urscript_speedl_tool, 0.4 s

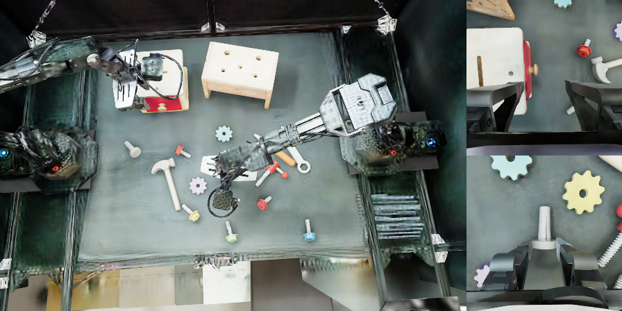R -4 976 249, 1 99 14, 98 1 -18, 31. L -229 822 411, 34 94 0, 4 -1 -100, 51. Camera 995, 0 96 29, 100 0 0

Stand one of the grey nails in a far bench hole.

speedl(in_tool([0.006, -0.002, -0.041, 0.01, 0.00, 0.02]), a=5) # right
rq_move(255) # right
speedl(in_tool([0.000, 0.000, 0.000, 0.00, 0.00, 0.00]), a=5) # left
rq_move(53) # left
